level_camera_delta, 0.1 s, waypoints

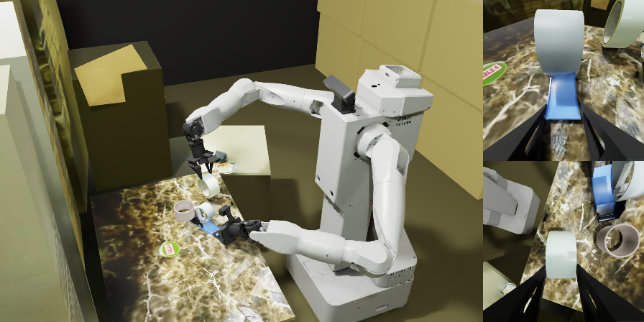R -154 1185 1631, 24 95 -21, -77 5 -64, 48. L -87 1290 1394, -66 51 55, 63 -1 77, 54. Base. Camera 1307, 0 56 83, 100 0 0

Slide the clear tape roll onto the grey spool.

R494497469495491499489 L500500500500499500494 B500500500
